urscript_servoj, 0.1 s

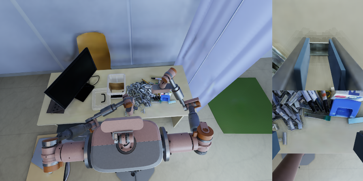R joints 152 -76 -116 -100 44 137 42, 435 -263 234, 18 -2 -98, -1 -100 1, 77. L joints -118 -106 157 -81 -25 97 29, 376 -35 29, -4 -16 -99, -98 21 0, 18. Camera -108 -50 1261, 50 -2 -87, -8 -100 -2
servoj([2.6471, -1.3245, -2.0272, -1.7460, 0.7658, 2.3995, 0.7412]) # right
rq_move(3) # right
servoj([-2.0547, -1.8500, 2.7356, -1.4140, -0.4371, 1.7002, 0.5100]) # left
rq_move(196) # left

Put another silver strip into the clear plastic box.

rq_move(0) # right
servoj([-2.0971, -1.8695, 2.6976, -1.4668, -0.4674, 1.7894, 0.4552]) # left
rq_move(255) # left
